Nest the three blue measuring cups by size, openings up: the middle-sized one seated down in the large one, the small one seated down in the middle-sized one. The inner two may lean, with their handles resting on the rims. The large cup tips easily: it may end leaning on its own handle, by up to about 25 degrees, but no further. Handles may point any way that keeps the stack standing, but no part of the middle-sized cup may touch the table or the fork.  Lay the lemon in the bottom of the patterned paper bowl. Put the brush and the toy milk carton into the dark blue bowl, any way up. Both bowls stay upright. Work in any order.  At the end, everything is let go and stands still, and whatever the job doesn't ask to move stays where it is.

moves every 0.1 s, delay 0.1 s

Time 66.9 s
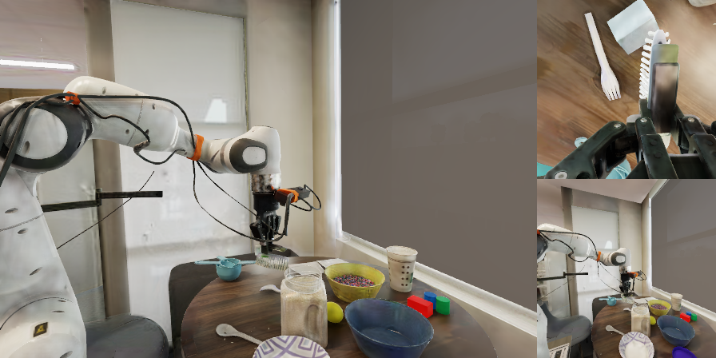C503 R498563435501600502445503416021e404487359

R541483481498502502490
R542485480497502502490
R543488480497502502490
R543489480497501502490
R544492480498501502490
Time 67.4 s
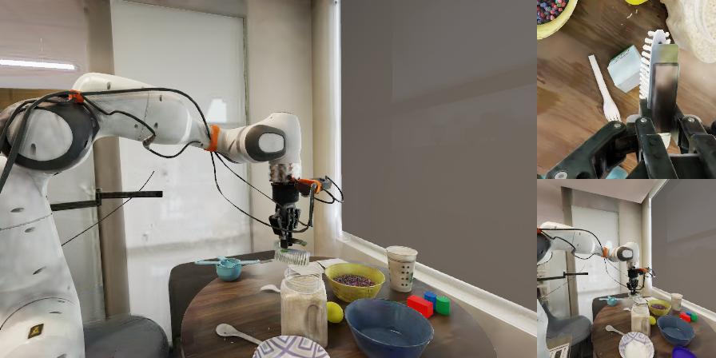C503 R512557424501600502443503418021e408488361

R544494480498501502490
R544497480498502502490
R544498480498502502490
R544501481498502502490
R544503481498502503490
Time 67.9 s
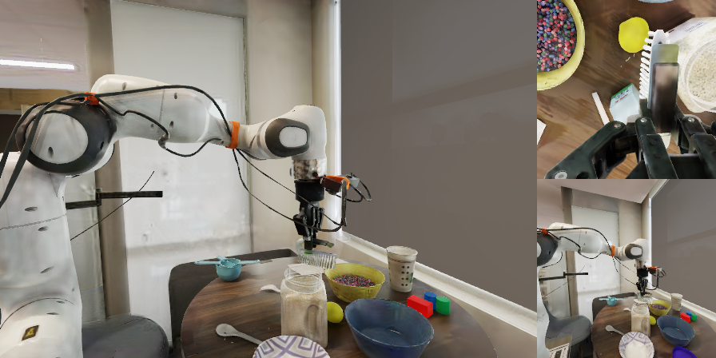C503 R526555414502600502441502420021e416489364

R544506482499502503490
R544508482499502503490
R543512484500501503490
R542514485501501503490
R530511495501501503490
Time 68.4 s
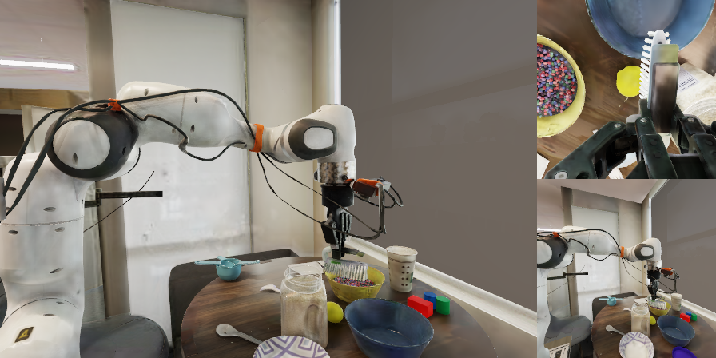C503 R541557402502600499439501421021e425492367

R528512497501501503490
R526512500
R525513500502501502490
R520510502502501502490
R518511503502501502490
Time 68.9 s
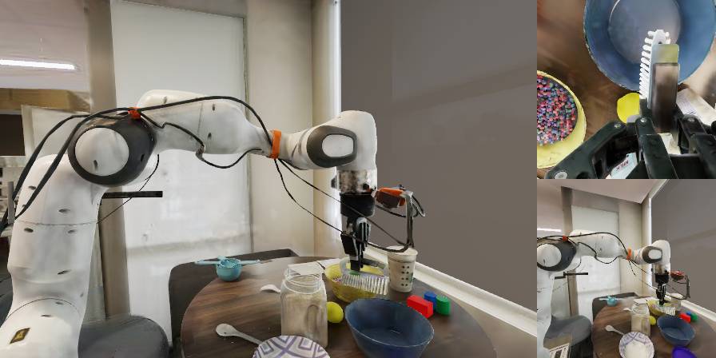C503 R549562396501600498438499422021e432495368

R516510505
R516510506
R515510506
R515510506
R515509507
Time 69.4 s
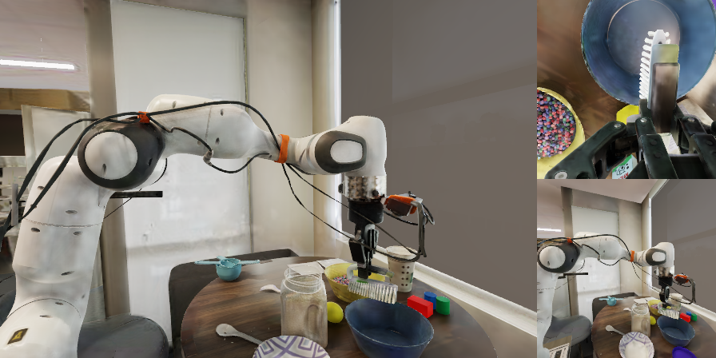C503 R552565394500600498437498422021e436496369

R515509507503501500490
R515509507503501500490
R514507508
R512505510
R511504511
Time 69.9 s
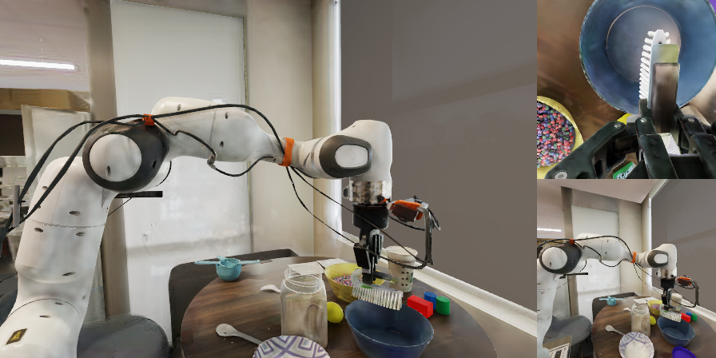C503 R554567392499600498436498423021e437497369

R510503511
R509503511
R509503511
R508503509
R506502506
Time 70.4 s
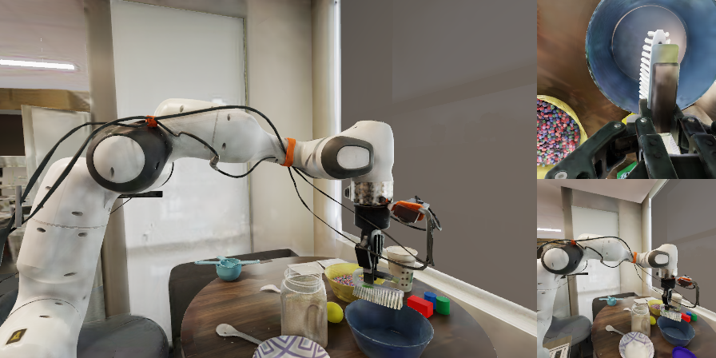C503 R555568394500600500436499423021e438498370

R504501503
hold
hold
R498498499
R497499499
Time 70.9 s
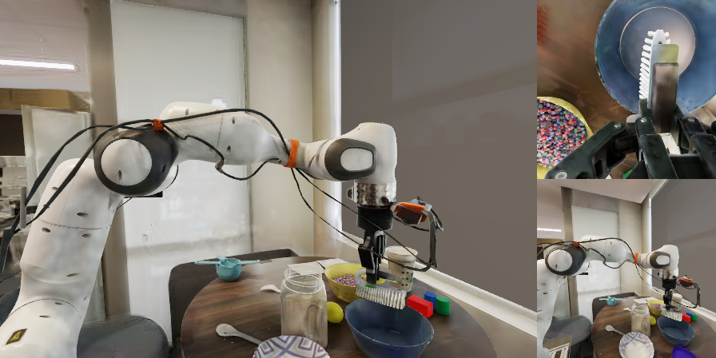C503 R557568395500600500436500423021e440499371

R497499499
R497500499
R497500499
R497500499
R497500500
R497500500
R503510495
R508520490500501500490
R510532490
R511539492500502500490
R509534496
R507530500
